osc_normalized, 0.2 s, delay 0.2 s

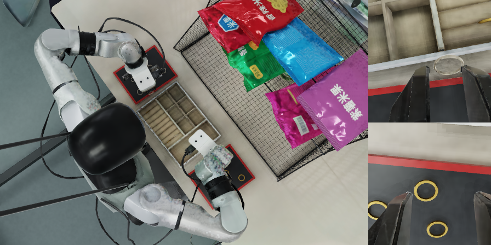R 217 -140 49, 5 5 -100, 99 9 6, 37. L 193 140 62, -4 -57 -82, -98 16 -7, 18. Camera 74 -173 1220, 12 15 -98, 79 -61 0

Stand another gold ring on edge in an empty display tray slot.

[0.031, -0.092, -0.023, -0.091, -0.008, 0.012, 0.09, -0.018, -0.026, -0.011, -0.077, 0.022, 0.029, 0.68]
